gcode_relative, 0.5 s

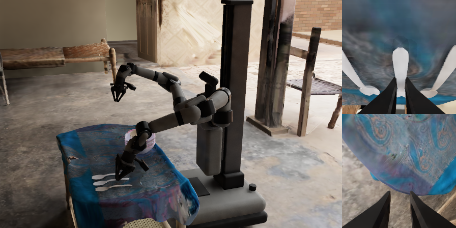R 474 -361 172, 27 27 -93, 66 64 38, 24. L 583 292 23, 47 1 -88, -5 100 -2, 10. Base. Camera 784 1735 846, -28 -90 -34, -96 29 0

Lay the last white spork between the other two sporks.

T1 G91 G1 X0.0 Y0.0 Z0.0 A0.0 B0.0 C0.0 S24.7
T2 G91 G1 X-0.1 Y-4.8 Z-8.6 A-0.1 B-0.4 C-0.5 S25.7
